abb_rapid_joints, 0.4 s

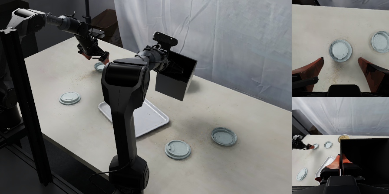R joints 24 89 -61 20 12 -5, 410 -99 230, 74 38 -56, 31 -92 -22, 4. L joints 2 120 -82 -4 32 3, 491 329 65, 45 2 -89, 6 -100 0, 100. Camera -454 -725 834, 63 52 -57, 63 -78 -1
T_ROB_R: MoveAbsJ [23.6,88.7,-60.6,19.5,11.6,-4.6], vmax, fine, tool0;
T_ROB_R: g_MoveTo 3.5;
T_ROB_L: MoveAbsJ [2.3,119.7,-82.0,-3.9,32.2,3.2], vmax, fine, tool0;
T_ROB_L: g_MoveTo 99.7;

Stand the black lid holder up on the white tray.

T_ROB_R: MoveAbsJ [26.2,87.1,-64.8,21.1,24.6,-22.8], vmax, fine, tool0;
T_ROB_R: g_MoveTo 0.0;
